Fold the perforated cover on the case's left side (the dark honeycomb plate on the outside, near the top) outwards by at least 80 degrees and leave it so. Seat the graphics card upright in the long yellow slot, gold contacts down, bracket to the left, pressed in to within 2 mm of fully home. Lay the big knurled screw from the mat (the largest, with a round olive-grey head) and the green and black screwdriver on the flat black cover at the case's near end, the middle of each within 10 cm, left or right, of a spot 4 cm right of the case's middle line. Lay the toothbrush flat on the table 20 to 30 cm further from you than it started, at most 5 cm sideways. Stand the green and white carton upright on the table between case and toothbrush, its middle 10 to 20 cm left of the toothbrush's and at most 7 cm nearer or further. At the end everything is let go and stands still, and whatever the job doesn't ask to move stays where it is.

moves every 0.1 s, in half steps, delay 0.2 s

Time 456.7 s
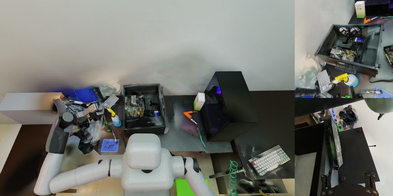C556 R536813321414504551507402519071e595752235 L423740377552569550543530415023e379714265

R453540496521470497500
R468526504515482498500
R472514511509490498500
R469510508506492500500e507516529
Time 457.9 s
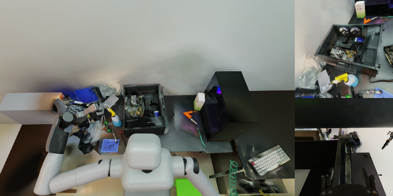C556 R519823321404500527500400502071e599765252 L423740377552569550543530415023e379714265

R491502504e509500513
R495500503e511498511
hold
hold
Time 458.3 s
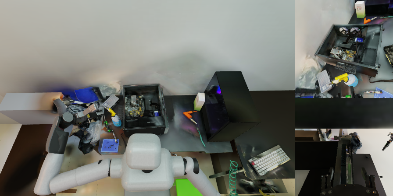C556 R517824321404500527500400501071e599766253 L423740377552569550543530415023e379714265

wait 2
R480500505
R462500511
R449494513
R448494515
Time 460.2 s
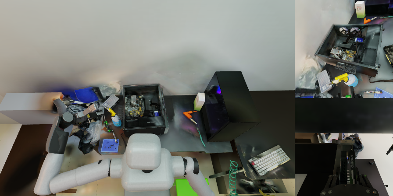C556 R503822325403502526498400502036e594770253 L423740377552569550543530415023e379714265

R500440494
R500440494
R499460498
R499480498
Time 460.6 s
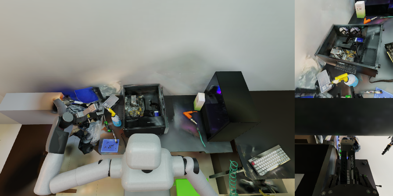C556 R503811324404502526499400501036e597766250 L423740377552569550543530415023e379714265

R500492500
R499490502
R498490501
R498490501
R498490501
R498490501
R510442503505498503490
R521398506507496504490
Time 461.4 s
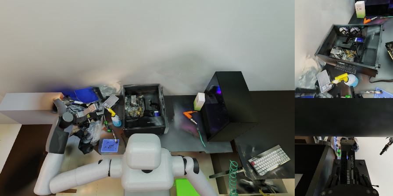C556 R503810324403502526499400501036e599763249 L423740377552569550543530415023e379714265

R534380513511492505490
R540386515512490503490
R544392528514492504490e553460527
R545394539511492505490e554464539
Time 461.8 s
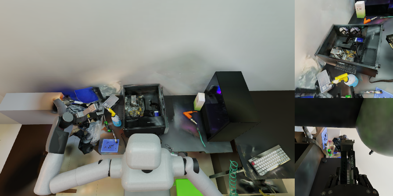C556 R509789326402497522502400496036e605758249 L423740377552569550543530415023e379714265

R541406556507492504490
R537412572505494503490
R525434577503498505490e538494574
R516454573501500504490e540488577
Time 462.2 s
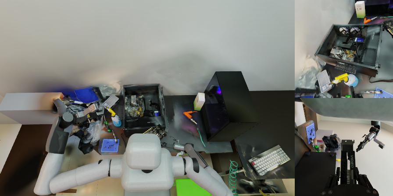C556 R517769337402492517507400493036e613753257 L423740377552569550543530415023e379714265

R511470567498498501490
R508476548498500501490
R505480553495502503490
R501482565491504504490e515492560
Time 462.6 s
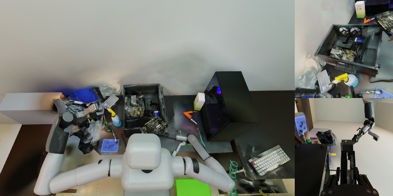C556 R519762349402489517510401495036e619752270 L423740377552569550543530415023e379714265

R502476577491504504490e514492570
R502484554
R498484555494502500490
R495484567487504503490
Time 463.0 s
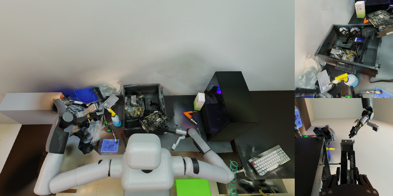C556 R519759361403489520512401502036e620752280 L423740377552569550543530415023e379714265

R494480577487506503490
R495484557491504502490e499500543
R493484556489504501490
R488486567482506497490
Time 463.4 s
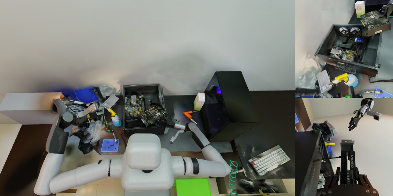C556 R518758374404490524514402514036e619754290 L423740377552569550543530415023e379714265

R488482577480508499490
R490482551490504499490
R486486552486504498490
R481486563476506498490
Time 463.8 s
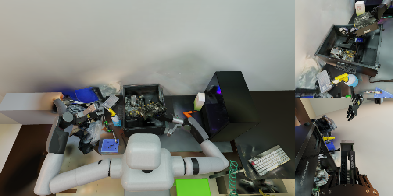C556 R516757385404495529513404524036e618754297 L423740377552569550543530415023e379714265

R484482562480506497490
R478478558479504494490
R472482565469506492490
R469476562467506491490
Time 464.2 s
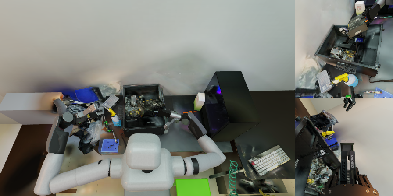C556 R512757396406505533510410542036e615754306 L423740377552569550543530415023e379714265

R469472556470504490490
R469474548468504489490
R468474543468504489490
R465476536468502487490
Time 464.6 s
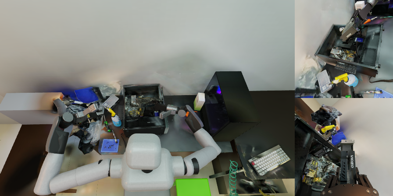C556 R506756407408522533505424565036e610753318 L423740377552569550543530415023e379714265

R466478534468502487490e451488566
R465478532470502488490e450484565
R465482530468502487490
R464488526468502487490
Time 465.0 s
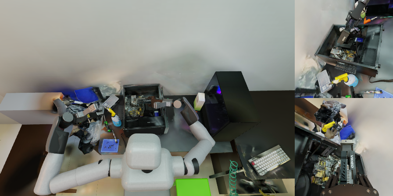C556 R500756413412539527500443582036e601750330 L423740377552569550543530415023e379714265

R465492524468502487490
R464502519467500485490
R462510519467500485490
R460526518467500485490
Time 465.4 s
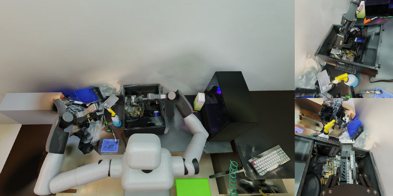C556 R493758417418555516496467594036e591745341 L423740377552569550543530415023e379714265

R459540516467500485490
R466554512474502489490e448468532
R471558507482502491490e459478520
R483562508484500490490
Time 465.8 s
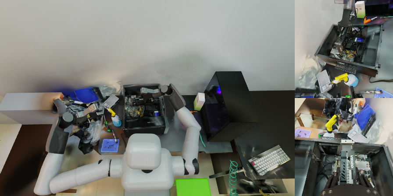C556 R485767419423564502494490599036e579739349 L423740377552569550543530415023e379714265

R486542505489500495490
R489532503
R493534502498500499490
R494538500e491496504
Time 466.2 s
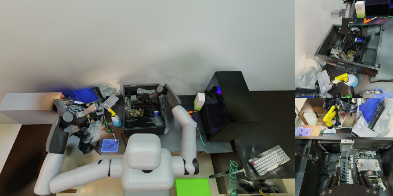C556 R483776420426568498494497600036e573738352 L423740377552569550543530415023e379714265

R494530500e495492505
R499520502499500498490
R501514504
R497508503
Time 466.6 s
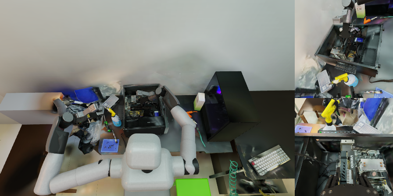C556 R482784419427569497495499600036e572738352 L423740377552569550543530415023e379714265

R496508501
R498512501
R498514501
R498510501e497490503
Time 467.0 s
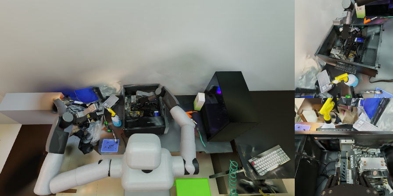C556 R482786419427569496494499600036e571738352 L423740377552569550543530415023e379714265

R498504499e499488504
R503498503
R504494507
R501492504
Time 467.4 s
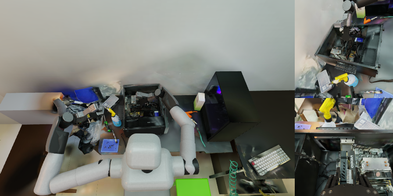C556 R481789419427569496494500600036e570738352 L423740377552569550543530415023e379714265

R501492504
R501494502
R501494502
R499494502
R499494502
R501494502
R501494502
R501496502
R499496502
R499496502
R499502502498498501490
R498506501
R496510499
R494510498
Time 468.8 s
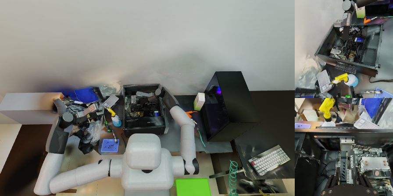C556 R481789420427568495494500600036e570738352 L423740377552569550543530415023e379714265

R495514497
R493514496498498499490
R490512497e486492505
R488510497
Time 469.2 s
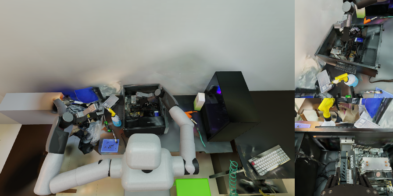C556 R480791419427568494493501600036e568738353 L423740377552569550543530415023e379714265

R489504501
R489502501
R485500500
R485500500
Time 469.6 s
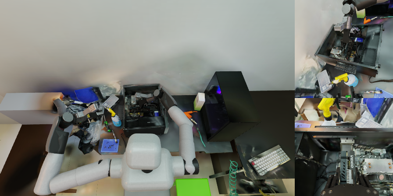C556 R478792419427568494493501600036e566737353 L423740377552569550543530415023e379714265

R485500500
R487500501
R487500501e488488505
R487500501e488486505
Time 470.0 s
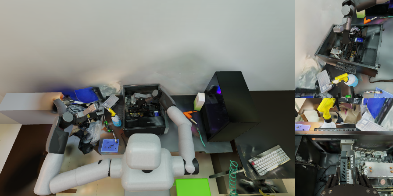C556 R475793418427568494493501600036e564737353 L423740377552569550543530415023e379714265

R489500501
R487500503
R491498502
R496498501
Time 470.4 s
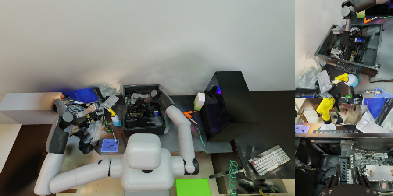C556 R473793418427568494493501600036e563736354 L423740377552569550543530415023e379714265

hold
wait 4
R498502501499498502490
R498506499
R499508498
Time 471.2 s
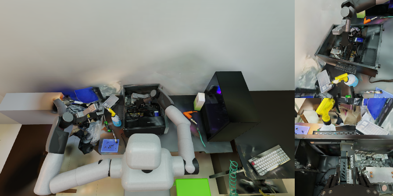C556 R472793418427568494492501600036e562736354 L423740377552569550543530415023e379714265

R499508498
R499508498
R498508499
R500508500
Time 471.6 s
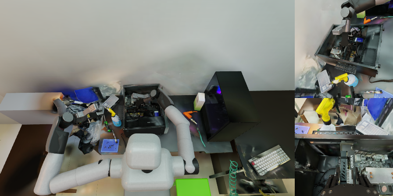C556 R472794419427568493492501600036e561736354 L423740377552569550543530415023e379714265

R501508498
R501506498
R501506498
R500506500
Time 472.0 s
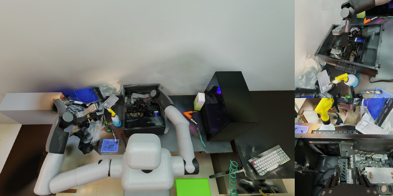C556 R472794419427568494492501600036e560736354 L423740377552569550543530415023e379714265

R500506500
R498506499e501490502
R500504500e501490502
R502504501
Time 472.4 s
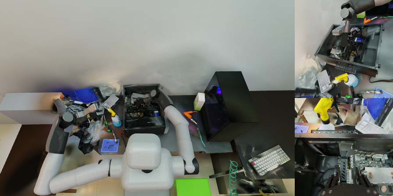C556 R472795419426567493492502600036e559736354 L423740377552569550543530415023e379714265

R499502502
hold
R499504502502500499490
R500506500
